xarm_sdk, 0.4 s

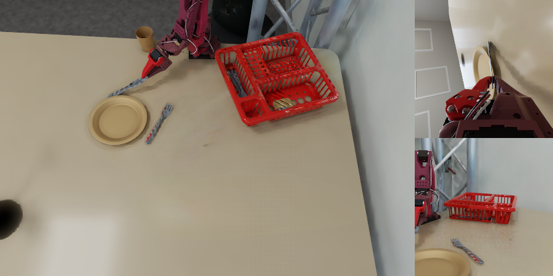R 140 -179 62, 57 -72 -39, -25 30 -92, 1. Camera 694 11 740, -45 0 -89, 0 100 0
arm.set_servo_cartesian([139.6, -178.7, 61.7, -113.2, -0.7, -141.5])
arm.set_gripper_position(7)

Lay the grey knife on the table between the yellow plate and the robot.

arm.set_servo_cartesian([136.3, -174.4, 44.1, -110.9, -0.6, -141.5])
arm.set_gripper_position(0)
